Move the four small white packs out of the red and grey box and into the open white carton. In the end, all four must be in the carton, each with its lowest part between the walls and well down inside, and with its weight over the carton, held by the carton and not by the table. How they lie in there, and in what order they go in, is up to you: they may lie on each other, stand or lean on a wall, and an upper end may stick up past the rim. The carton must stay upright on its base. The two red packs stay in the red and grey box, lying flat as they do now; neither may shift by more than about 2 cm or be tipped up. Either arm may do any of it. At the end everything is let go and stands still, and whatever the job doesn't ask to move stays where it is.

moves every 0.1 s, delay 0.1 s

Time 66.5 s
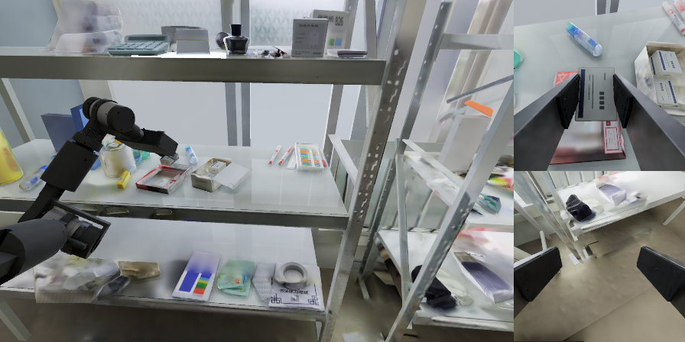C529 R655673307537566566587502450086e598635196 L429593446523570567594501466033e392585348 E530529

L557502488499505500500
L550503490498504500500
L540503492498503501500
L533502493
L520501496499501500500
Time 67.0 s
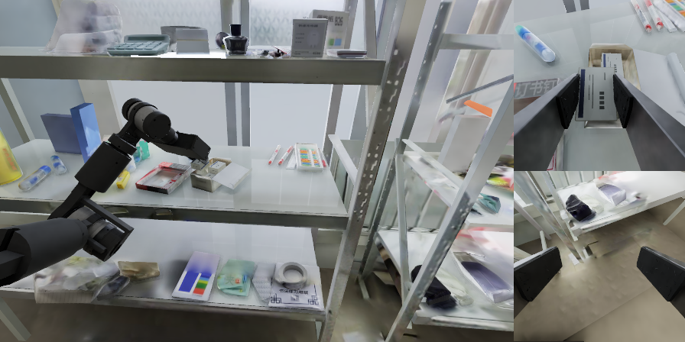C529 R655673307537566566587502450086e598635196 L455594441528572564591501459033e403585352 E530529

L514501497
L506500499
hold
hold
hold
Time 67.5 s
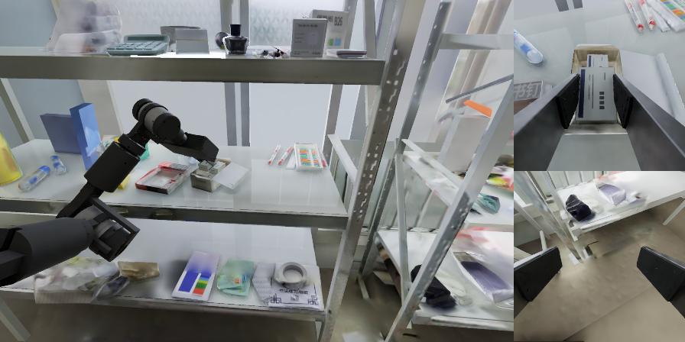C529 R655673307537566566587502450086e598635196 L460595440528573563591501458033e407585353 E530529

L499505499496501503500
L499510499492501505500
L500514499494500503500
L500518500496500502500
L500516500
L501510500
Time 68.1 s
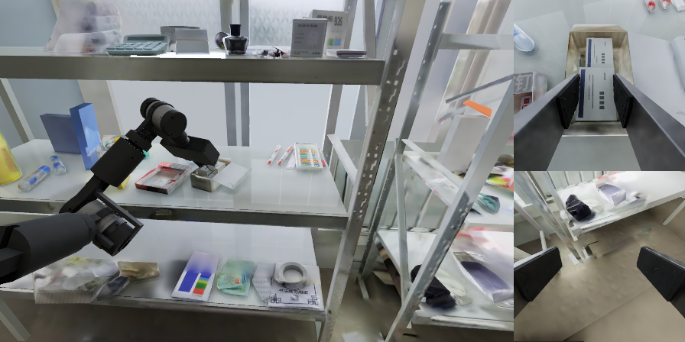C529 R655673307537566566587502450086e598635196 L459601440524579556591502458033e409582354 E530529

L500509500
L500508500
L500504500500500500514
L500501500500500500510
hold
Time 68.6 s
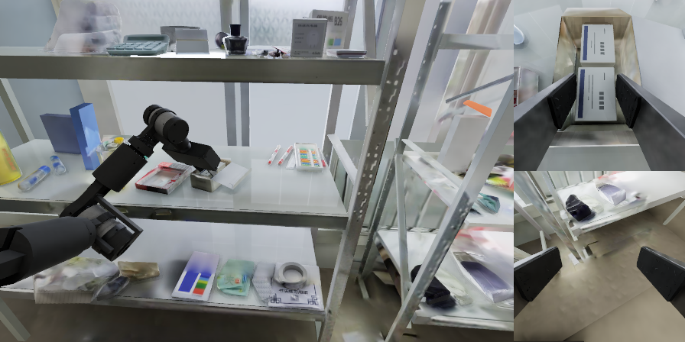C529 R655673307537566566587502450086e598635196 L460605439524580555590502457042e409584353 E530529

hold
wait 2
L500493500
L500486500501500499500
L498476496506500496500
L496469492510500495500
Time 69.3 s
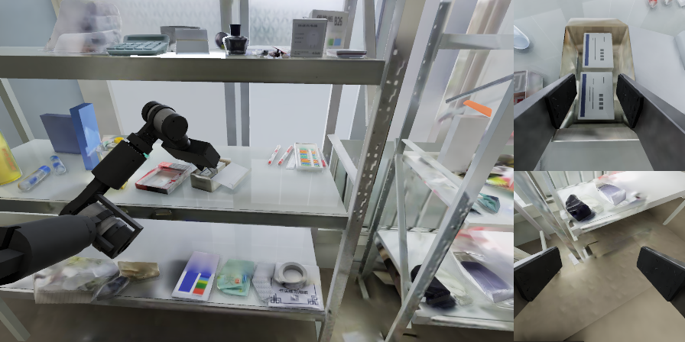C529 R655673307537566566587502450086e598635196 L460603440525579556590502457043e409583353 E530529

L490477480508500496506
L485487470504500498506
L485491469502500499508
L485493472502500499506
L490496481
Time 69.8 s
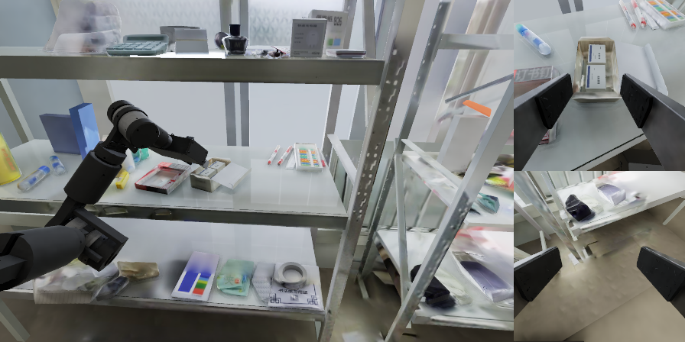C529 R655673307537566566587502450086e598635196 L454591427530570565590501457054e400590349 E530529

L495497488
L497499494
Le504503500
Le504503500
hold
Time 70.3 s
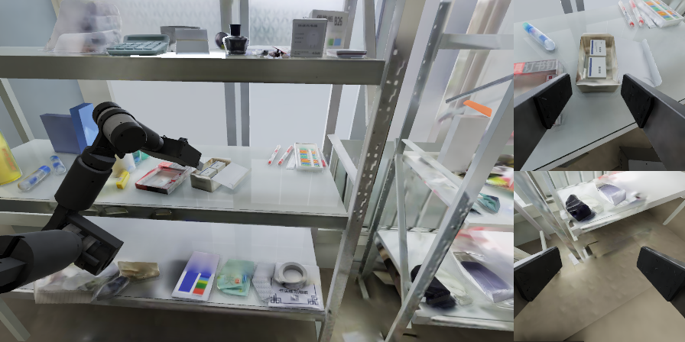C529 R655673307537566566587502450086e598635196 L451590422530569566590501457054e398592348 E530529

hold
hold
hold
hold
hold
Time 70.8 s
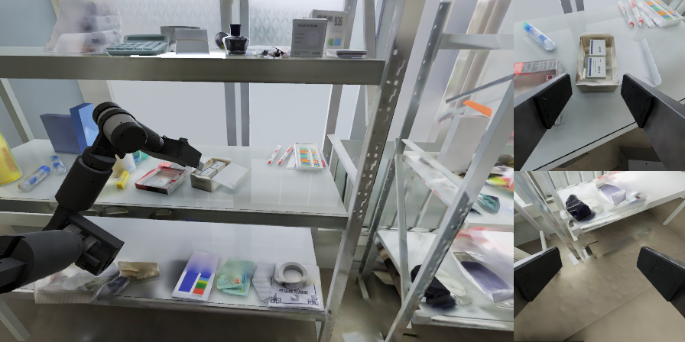C529 R655673307537566566587502450086e598635196 L452590422530569565590501457054e399592348 E530529

hold
hold
hold
hold
hold
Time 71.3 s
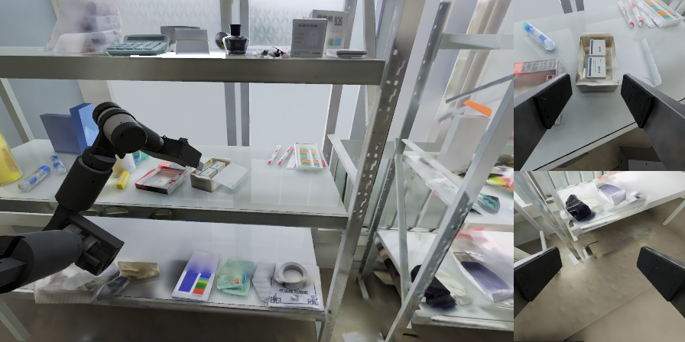C529 R655673307537566566587502450086e598635196 L452590422530569565590501457054e399592348 E530529

hold
hold
hold
hold
hold
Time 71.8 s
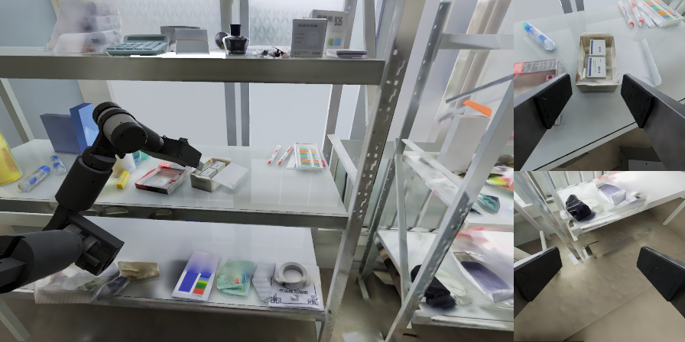C529 R655673307537566566587502450086e598635196 L452590422530569565590501457054e399592348 E530529

done
